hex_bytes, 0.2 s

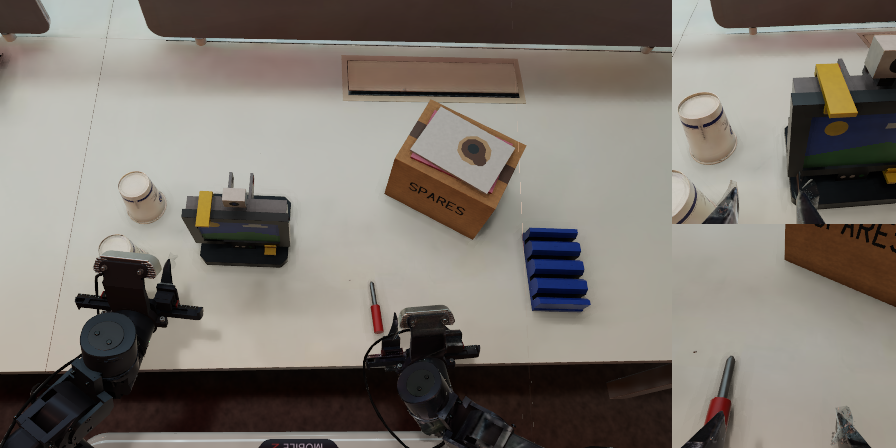R 175 881 230, -7 45 89, 99 -4 9, 54. L -217 782 290, 10 34 93, 99 -1 -10, 30. Camera 957, 5 91 41, 100 -6 0

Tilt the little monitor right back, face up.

78A73882D81576080786A83B8A38527E775981FE31
